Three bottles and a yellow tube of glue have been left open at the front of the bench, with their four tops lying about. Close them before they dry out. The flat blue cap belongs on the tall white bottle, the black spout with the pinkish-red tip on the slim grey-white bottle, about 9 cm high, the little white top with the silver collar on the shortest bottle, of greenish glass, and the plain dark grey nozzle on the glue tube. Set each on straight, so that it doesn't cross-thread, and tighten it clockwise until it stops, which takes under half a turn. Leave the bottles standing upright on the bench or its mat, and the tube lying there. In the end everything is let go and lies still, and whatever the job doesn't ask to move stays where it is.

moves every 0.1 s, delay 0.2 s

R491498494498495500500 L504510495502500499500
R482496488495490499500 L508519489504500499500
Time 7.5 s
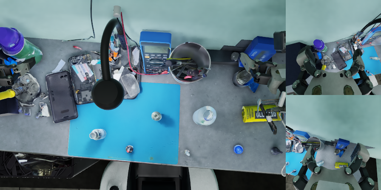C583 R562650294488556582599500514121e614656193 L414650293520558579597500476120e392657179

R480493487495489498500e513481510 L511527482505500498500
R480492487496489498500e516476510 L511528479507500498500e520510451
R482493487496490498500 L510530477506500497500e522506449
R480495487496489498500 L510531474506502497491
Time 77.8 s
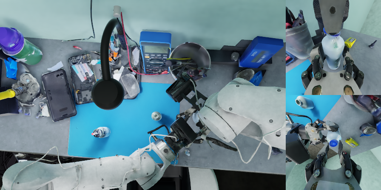C583 R535687256500600501574499567030e602589234 L539702259575501566566499425056e421665209

R500501501500527500500
R500501500501515500500
R500502500501504501500
hold
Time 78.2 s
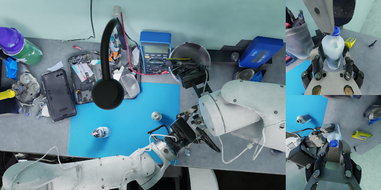C583 R535687256501600500593499536030e604594234 L539702259575501566566499425056e421665209

R500501501
R500500500
hold
hold
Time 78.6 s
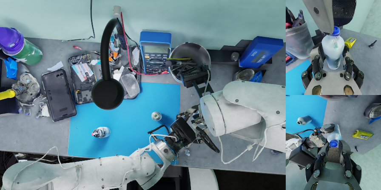C583 R535687256500600501594500534030e604594234 L539702259575501566566499425056e421665209

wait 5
R500500500500500500523 L500500500500500500529
R500500500500500500523 L500500500500500500529
R500500500500500500516 L500500500500500500524
L500500501500500500506
hold
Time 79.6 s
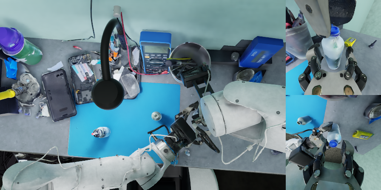C583 R535687256500600501594500534051e605594234 L539702259575501566566499425081e421665209

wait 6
R500496490 L490499494
R501492481 L479499487499500501500
R498493474 L470496489497501503500
R497496472 L468490496496501505500
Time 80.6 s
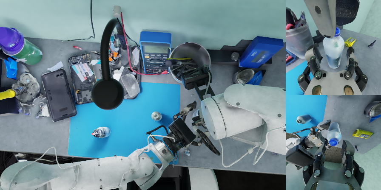C583 R535687253500600501594500533052e605594233 L537701258575501566566499425084e418664209

R496498469e497483497 L467485501496501505500
R498499480 L479489500498500503500
R496508486500495499491 L479489501498499503488
R491517482500493499491 L473487502497497504488
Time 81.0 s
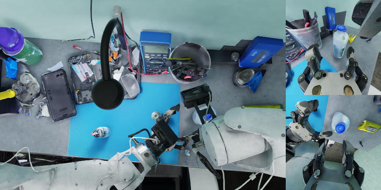C583 R534685242499600501594501533052e606592231 L525698256576509565565499424084e405657208

R489522475499492499494e482502514 L467484506496496505492e470481490
R493516481499494499500 L477488503497497503500e479487491
R492519485499494500500 L476496500499493501491
R488527485499492500500 L470504497500489500491
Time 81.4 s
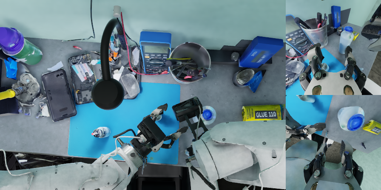C583 R531691236500600502591500540044e601591235 L514693257573516567568499426072e395651206

R487530482499491500500e472508519 L469507495499489500494
R488529485499495500500e472508517 L475517491500488499500
R492528489 L479524488502488498500e505520466
R492526490499499499500 L483530485501489498500e508522463
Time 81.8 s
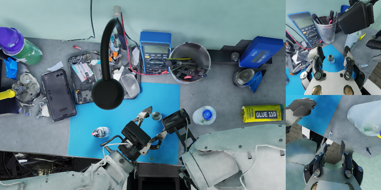C583 R527699231498600501587501549044e595595240 L504693256564516575576499435063e391650201

R495516491 L488520491500493499500
R498506495e485491505 L493517492500497500500
Re485482504 L494515494
R502500503 L495518492500499500500
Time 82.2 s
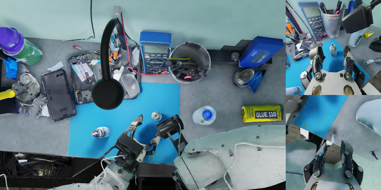C583 R524708228500600501587500550044e588601244 L498701252553512584585499447063e394656190

R501500502 L496514494e504507482
Re488487501 L497512495500499499500e504507482
Re484482502 L496510496
R502500503 L497508497
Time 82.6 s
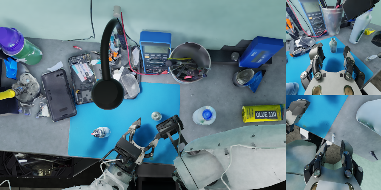C583 R524709227499600500587500550044e584597244 L496707250552510585585499448063e396659185

L498506497500499500500
Re483482500 L498506497
Re479478500 L498506497
R502499503 L498506498e503503489
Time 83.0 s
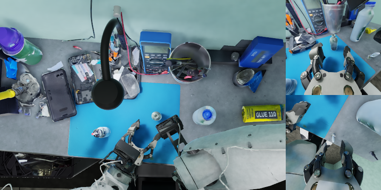C583 R524709227499600500586500550044e581593245 L495709249551509585586499449063e397660182

L499504498e502503489
Re490491500 L498503499
Re490491500
hold
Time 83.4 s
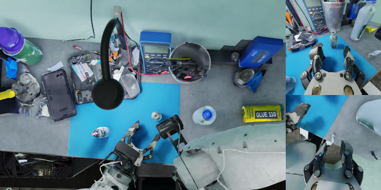C583 R524709227500600501586500550044e578589245 L495711248551509586586499449063e397661179

hold
hold
hold
hold
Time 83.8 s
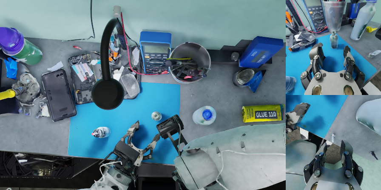C583 R524709227500600501586500550044e576588244 L495711248551510586586499449063e397661179

hold
hold
R500510500 L506503508
R500518499 L510505515
R500519498 L510503516
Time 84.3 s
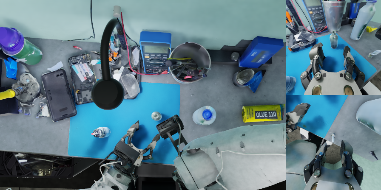C583 R524709227500600501586500550044e576587244 L495711248551510586586499449063e397661179

R500516498e485505504 L507503513
R500513499e484501503 L506503511
R502510501 L505503510e508506499
R500508501 L505502509e508505497
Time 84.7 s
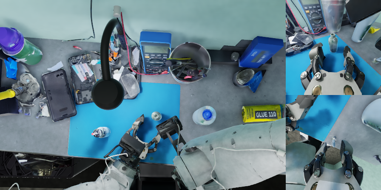C583 R524715227499600500587501550044e572591246 L498713253551510585586499449063e401663182

R500506499 L502502505
R500505500e491499501 L502501504
R500506500e489499501 L503502504
R501506502 L503501505
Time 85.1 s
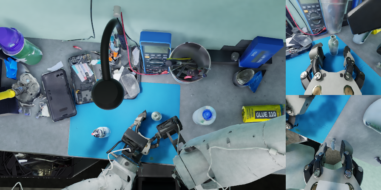C583 R524718227500600501586500550044e569593247 L500714256551510586586499449063e403665182

R500506501 L503501506
R500505500 L502501505
R500503500500500500460 L501501503501499500460
R500502500500500500460 L500501502501499500460
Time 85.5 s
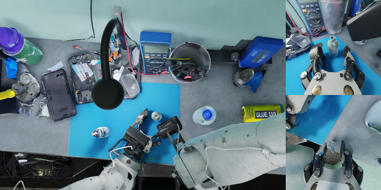C583 R524721227500600501586500550044e567593247 L501714258551510586586499449063e405666182

R499501500500500500471 L500500501500500500460
R500501500500500500485 L499500500500500500469
R500501500500500500485 L499500500500500500470
R500500500500500500485 L500500500500500500470
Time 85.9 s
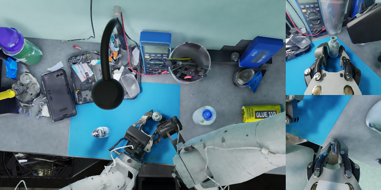C583 R524721227500600501586500550016e566593247 L502715258551509586586499449032e405666183

R500500501 L500500500
hold
hold
hold
hold
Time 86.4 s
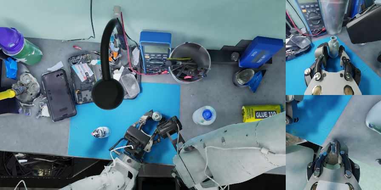C583 R524721227500600501586500550016e566593247 L502715258551509586586499449032e405666183

R500491500500497500490 L502493494500503500490
R500481501500494500490 L505487488500507500490
R501475505500488500490 L509488479501513500490
R503474509501484500490 L511493472501518500490
R504475514501483500490 L510498469500519500490
R505475515501483500490 L509498470500519500490
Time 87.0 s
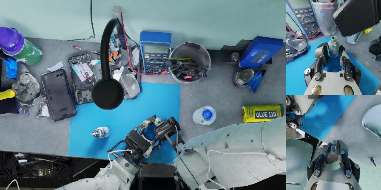C583 R524714228500600500579500561016e566585245 L505711252562509578578499438032e400663184

R501475515502483500490 L507499470500519500490
R496475512501483499490 L505501471500519500490
R488478508501482499490e496483490 L502505476501516500490
R482480507501482500490e495488492 L499507482501513500490e496496502
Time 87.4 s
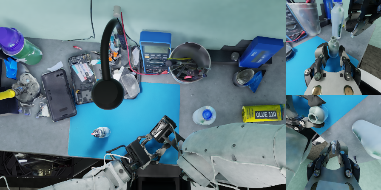C583 R525704232499600500561501579016e564573239 L509711239581509557558498418031e395658187

R476483500500483501490 L499509489500509500490
R475485499501483501490 L499509495500506500490
R484492499501490500490 L500506498500503500490
R486495499501492500490 L500502500
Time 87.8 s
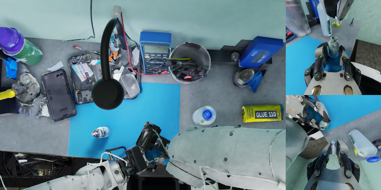C583 R518697233500600500539500592016e561567236 L509714232590509543543498410031e393656189

R485496497500490500490
R484496497500489500490
R490498499501493500490
R492502499500495500490e497505503
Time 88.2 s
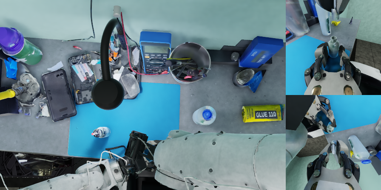C583 R511695232499600500525500597016e556566235 L509715232591509541542499409031e393656189

R493504498500495500490e498507505
R493505497500495501490
R495505497500495500490
R495504497499496500490
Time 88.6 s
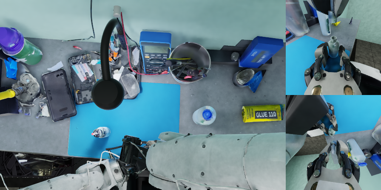C583 R508695232499600501517499599016e554567235 L509715232591509541542499409031e394656189

R495504498499496500490
R495504498500496500490
R496504498500497500490
R498502498e503506504
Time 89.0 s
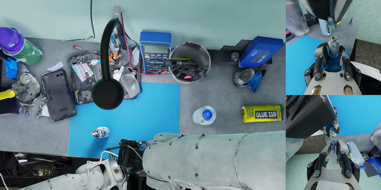C583 R506697231499600500511500599016e552569236 L509714232591509541542499409031e394656189

Re505505504
hold
hold
hold
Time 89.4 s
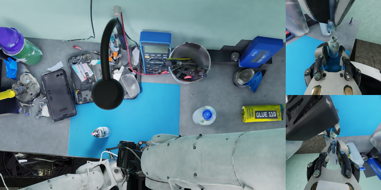C583 R506698231499600500509500600016e552570237 L509715232591509541542499409031e394656189

hold
R499501499500507500504
R499504498500513500500
R498506497500515500500
R498506498500515501500
R498506499500515501500e511516510
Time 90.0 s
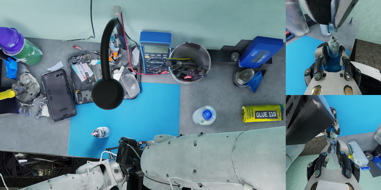C583 R506699230500600501522499598016e553572238 L509715232591509541542499409031e394656189

R500507500499515500500e512517510
R499508498498509501500
R498506500
R500505500
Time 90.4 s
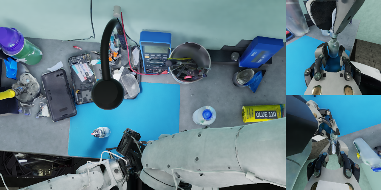C583 R506701230500600501540499591016e555577241 L509715232591509541542499409031e394656189

R500504500
R500505500
R500505500
R500505500
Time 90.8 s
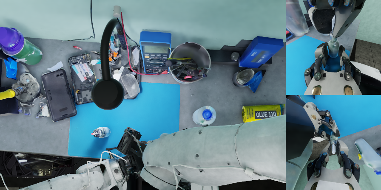C583 R506703230499600500543500590016e556579242 L509715232591509541542498409031e394656189

R500503500
R500503500
R500501500
R500498500
R500497500
R500500500
R500500500
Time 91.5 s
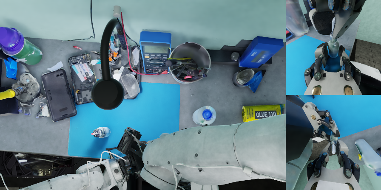C583 R506703230499600500543500590016e556579242 L509715232591509541542498409031e394656189

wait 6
R500500500500511500500
R500502500500522500500
R500504499500526500500
R500503499499526500500
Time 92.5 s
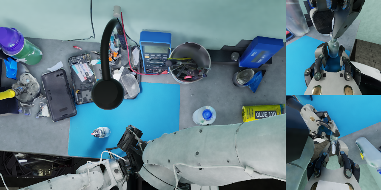C583 R506703230499600501553500585016e557581243 L509714232591509541542499409031e394656189

R499502499499526501500
R499504499500527501500
R500505499500526500500
R500503499499526500500e514522503
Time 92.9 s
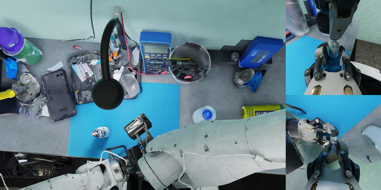C583 R506704230499600501581500558016e564589246 L509715232591509541542499409031e394656189

R500501499499526501500e508509501
R501499499499526500500
R501499499500526500500
R500502500500525500500e494492499
